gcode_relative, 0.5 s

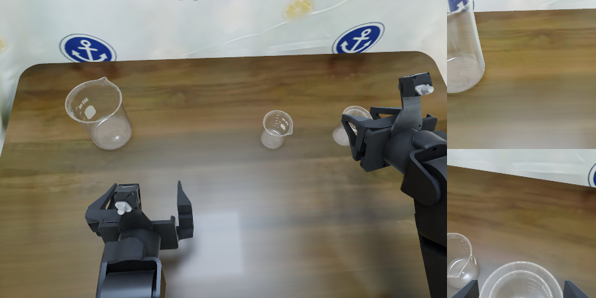R 525 -123 179, 83 18 -52, 21 -98 0, 49. L 441 228 117, 92 -1 -39, -1 -100 0, 99. Camera 279 135 610, 42 -7 -91, -7 -100 4

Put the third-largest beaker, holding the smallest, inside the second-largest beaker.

T1 G91 G1 X1.6 Y71.0 Z-16.9 A0.5 B0.3 C6.0 S37.4
T2 G91 G1 X0.0 Y0.0 Z0.0 A0.0 B0.0 C0.0 S99.3
